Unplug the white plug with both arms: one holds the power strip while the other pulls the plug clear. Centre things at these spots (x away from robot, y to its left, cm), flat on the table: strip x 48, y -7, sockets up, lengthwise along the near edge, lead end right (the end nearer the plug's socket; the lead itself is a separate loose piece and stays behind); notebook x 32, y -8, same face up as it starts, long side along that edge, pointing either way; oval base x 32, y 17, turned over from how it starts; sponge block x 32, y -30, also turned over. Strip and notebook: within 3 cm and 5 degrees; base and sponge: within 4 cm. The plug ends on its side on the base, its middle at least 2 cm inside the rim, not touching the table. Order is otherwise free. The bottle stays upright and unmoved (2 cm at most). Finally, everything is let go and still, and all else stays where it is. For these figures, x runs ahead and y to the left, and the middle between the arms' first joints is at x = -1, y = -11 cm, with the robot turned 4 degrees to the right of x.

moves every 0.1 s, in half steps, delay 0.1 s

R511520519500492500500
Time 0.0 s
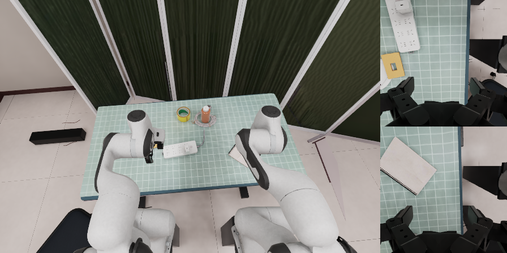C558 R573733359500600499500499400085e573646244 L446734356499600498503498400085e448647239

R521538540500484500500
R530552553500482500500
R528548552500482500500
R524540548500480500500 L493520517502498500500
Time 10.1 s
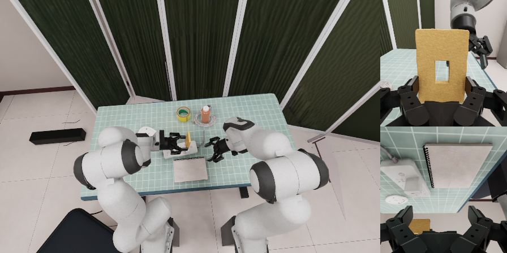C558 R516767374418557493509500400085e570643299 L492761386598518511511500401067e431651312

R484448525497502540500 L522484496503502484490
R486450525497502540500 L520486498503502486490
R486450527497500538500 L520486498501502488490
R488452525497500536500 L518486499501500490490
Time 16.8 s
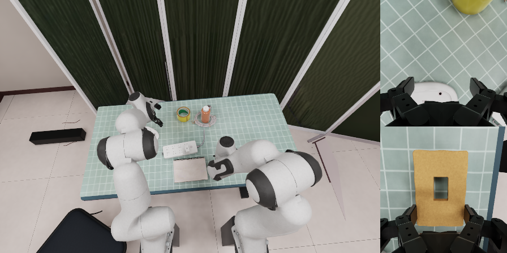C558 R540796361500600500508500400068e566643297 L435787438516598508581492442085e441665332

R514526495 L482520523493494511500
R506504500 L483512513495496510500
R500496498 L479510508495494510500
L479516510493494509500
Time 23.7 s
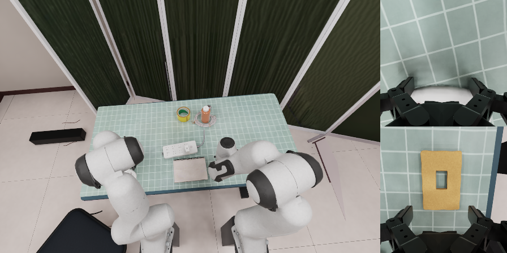C558 R541794360500600501508501400085e566642295 L391808364500600500598500480085e431652314

L486498449
L486496449502496500500
L490498451500494502500
L492498451500492500500
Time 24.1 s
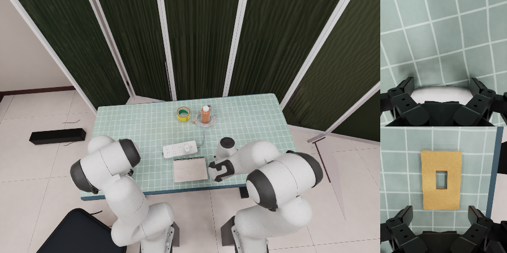C558 R541794360500600501508501400085e566642295 L388808353500600500599500484085e429650310

L490498451500492500500
L488498449502492500500
L492498453502494502500
L495498459500496500500
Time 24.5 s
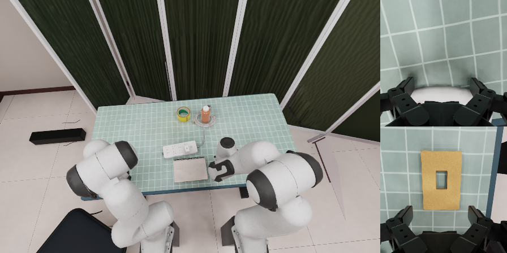C558 R541794360500600501508501400085e566642295 L386808343500600500599500490085e428649307

L498498480
L498498494
L501468512
L504438524
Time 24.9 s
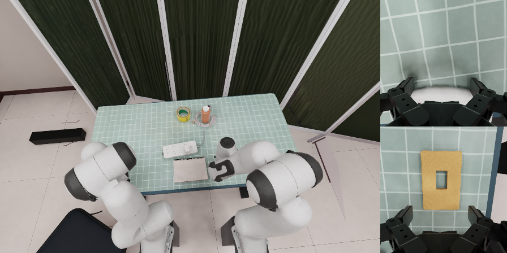C558 R541794360500600501508501400085e566642295 L385807340500600500600500491085e429648303

L504446520
L504482500
L499512488
L500506498
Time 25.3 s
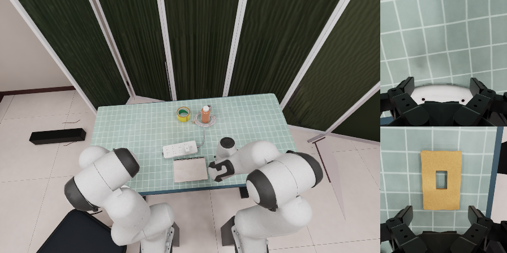C558 R541794360500600501508501400085e566642295 L386800343500600500600499491085e432645298

L500496504
hold
hold
hold
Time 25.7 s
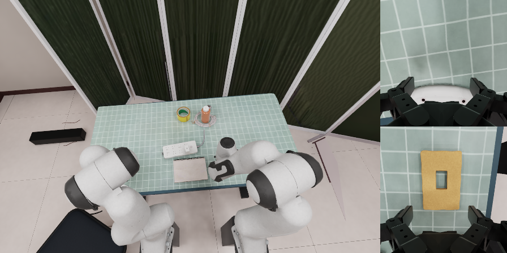C558 R541794360500600501508501400085e566642295 L386800343500600500600500491085e432645298

hold
L497498482507488493465
L495494465513478483465
L494492453518476477468
L493490459518476477478
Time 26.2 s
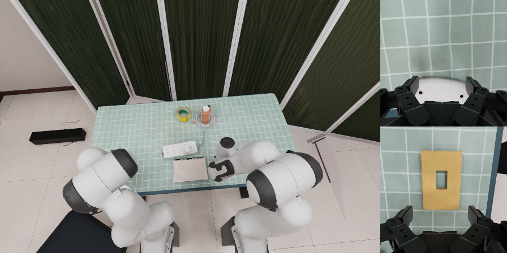C558 R541794360500600501508501400085e566642295 L384799337510599508599490504063e431644295

L495492465516476477487
L493494461516476477500
L491492459516476477500
L491492459518476479500
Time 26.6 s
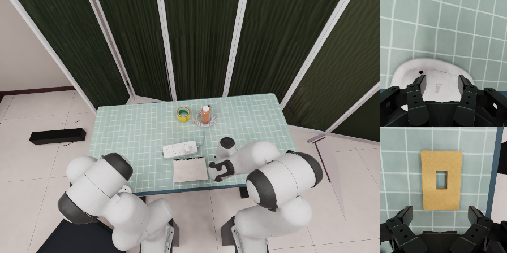C558 R541794360500600501508501400085e566642295 L384798328523595522594473520050e429643289

L491492461516476479500
L491492459516476479500
L491492459516476477500
L489494459516476477500
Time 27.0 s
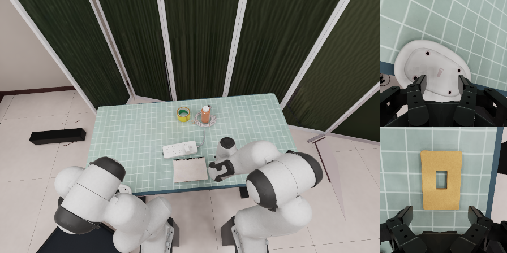C558 R541794360500600501508501400085e566642295 L383796321531588536585458531050e427643285

L489496459516476477500
L489496459514476479500
L491500461516476479500
L491502463516476479500
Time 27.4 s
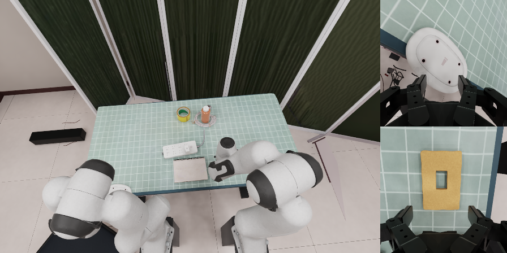C558 R541794360500600501508501400085e566642295 L381794313536578552570441540050e421645284

L492510471516476477500
L492514477514476477500
L495518486514476479500
L495518488516476479500
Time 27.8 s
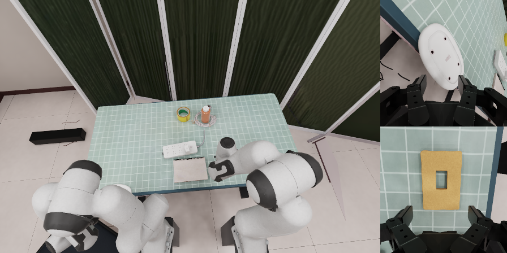C558 R541794360500600501508501400085e566642295 L380796307536564568549425544050e409651285

L497518490516476479500
L495522490516476477500
L495524494514478479500
L496522498511482483500
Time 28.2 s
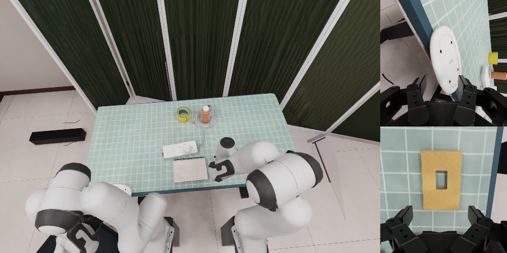C558 R541794360500600501508501400085e566642295 L379800305531549581528414542050e398658286

L496518498509486487500
L498510500505492492500
L498510498505492492500
L496512498505490490500
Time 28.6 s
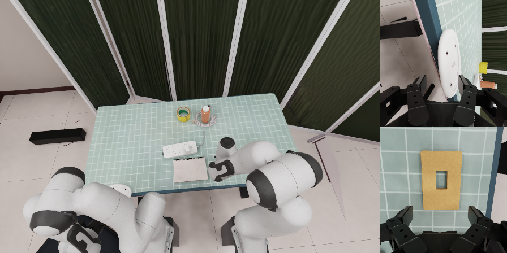C558 R541794360500600501508501400085e566642295 L379802305527544586519410540050e391665286

L498516496509486487500
L498518494507488489500
L498510498504494494500
hold
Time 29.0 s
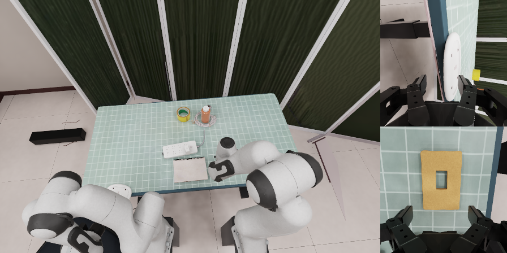C558 R541794360500600501508501400085e566642295 L379805305523538590510407536050e387669284

hold
hold
hold
L506506523
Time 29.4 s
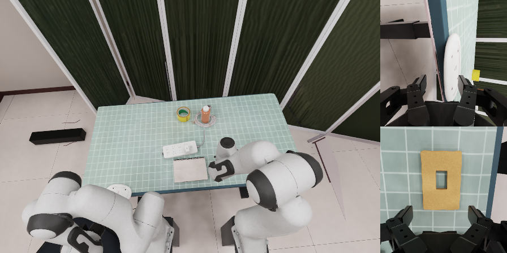C558 R541794360500600501508501400085e566642295 L378805305523537590510407536050e386669285

L510512545
L512512549
L509506533
L503498514
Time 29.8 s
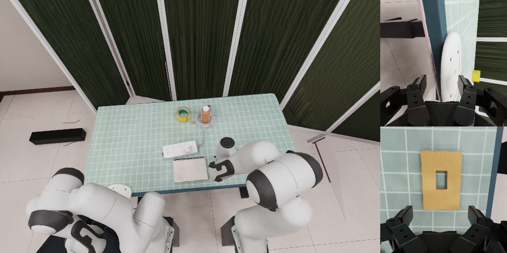C558 R541794360500600501508501400085e566642295 L380806313524537590509407536050e387669288

L503498510
L503500510
L501502508
L502492506498500500460
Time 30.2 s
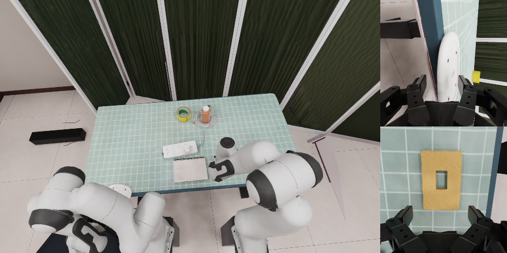C558 R541794360500600501508501400085e566642295 L381806315524537590509407536050e388668288

L502484506498500500460
L504472506500500500460
L504468504500500500463
L505456506500500500473
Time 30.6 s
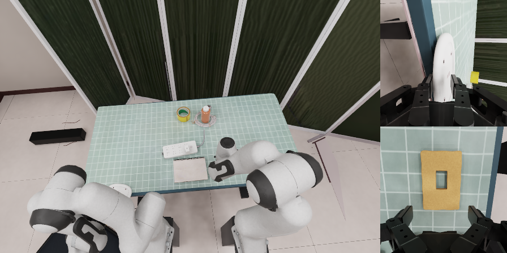C558 R541794360500600501508501400085e566642295 L381802316523537590509407536022e391664288

L505446512498502500482
L510438527498502500488
L513436537498500500490
L521444542498506500490
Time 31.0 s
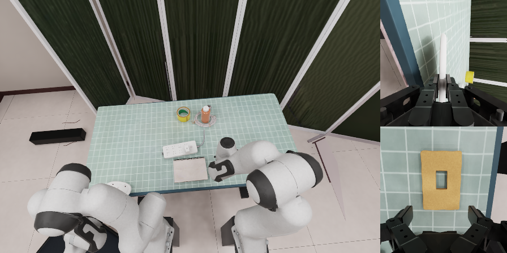C558 R541794360500600501508501400085e566642295 L382791320524537590510407536010e402655285

L523456534494514502490
L523462532494518502490
L521460532494516502490
L523460532496516500490
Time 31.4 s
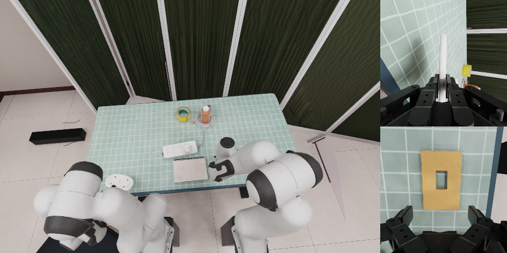C558 R541794360500600501508501400085e566642295 L386780329532541586515409538010e416647282

L523460532496516500490
L513478517482494468490
L504494504469470439490
L502504494466464429490
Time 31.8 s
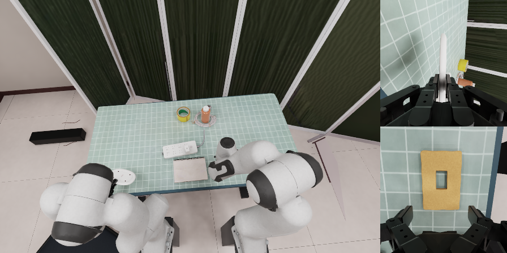C558 R541794360500600501508501400085e566642295 L389775333538543582491413549010e423644280

L502500498468464429490
L500498500468466429490
L498498500466466429490
L498498500466466429490
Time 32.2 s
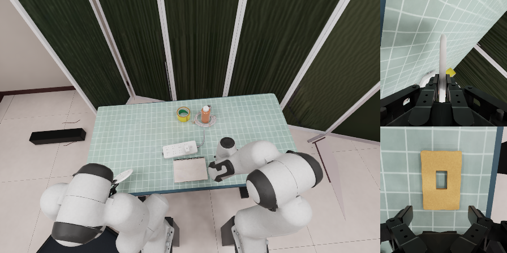C558 R541794360500600501508501400085e566642295 L390776333538543582437447557010e423644280

L498498500468464429490
L500500500468464429490
L500500500468464429490
L500500502468466429490
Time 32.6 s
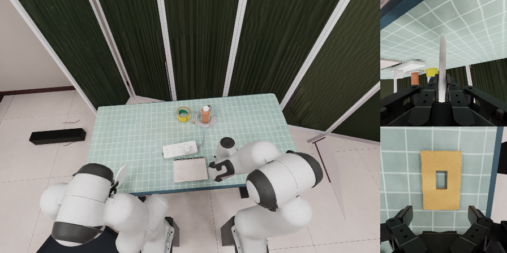C558 R541794360500600501508501400085e566642295 L390776333538543582409503541010e423644280

L498498502468464429490
L498498500466464429490
L498498500466464429490
L527498510470486453490
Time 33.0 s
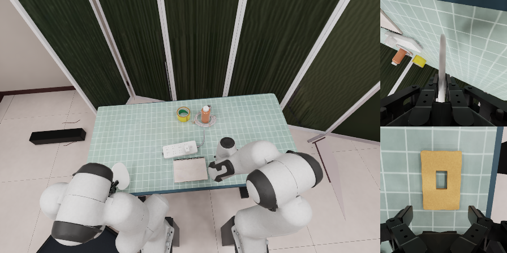C558 R541794360500600501508501400085e566642295 L389776333538543582416552512010e424644280

L555498520472506476490
L570500528469514483490
L568500524471512484490
L565500519471512482490
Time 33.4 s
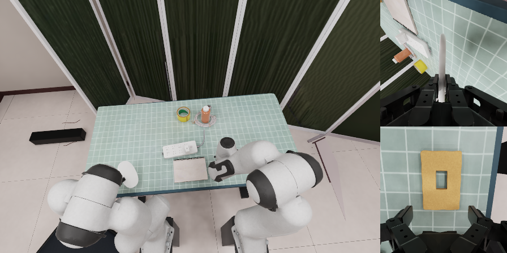C558 R541794360500600501508501400085e566642295 L400776337549550571428570500010e430642278

L564500521471512482490
L564500523471512484490
L562502523471512484490
L537502511483506491490
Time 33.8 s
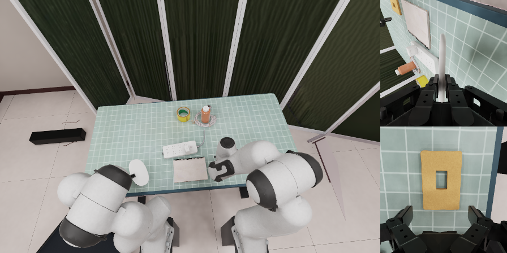C558 R541794360500600501508501400085e566642295 L416776342563556553439579489010e435641279

L527508512485500491490
L527514510485496489490
L537518513483500489490
L519512512490500495490
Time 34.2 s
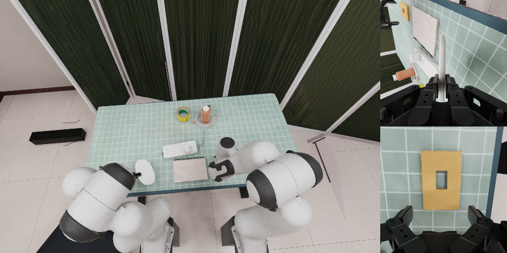C558 R541794360500600501508501400085e566642295 L423779344568557547445581480010e435641281

L507510509492496495490
L509512507493492493490
L513516507492494495490
L511514507494494498490
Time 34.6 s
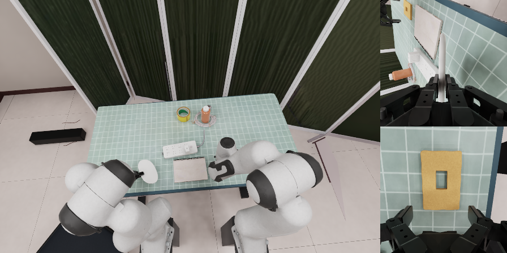C558 R541794360500600501508501400085e566642295 L425781346568557546449582474010e433642284

L509510507494494496490
L510510505494494496490
L510512505494496496490
L507508507494496498490
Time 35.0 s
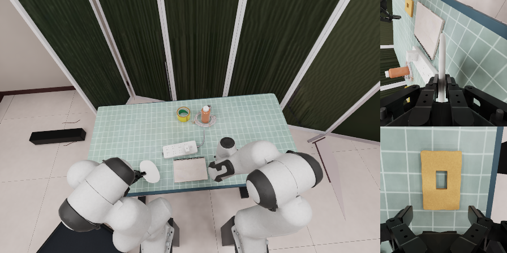C558 R541794360500600501508501400085e566642295 L427783347568557547453582468010e433642286

L504506502
hold
hold
hold
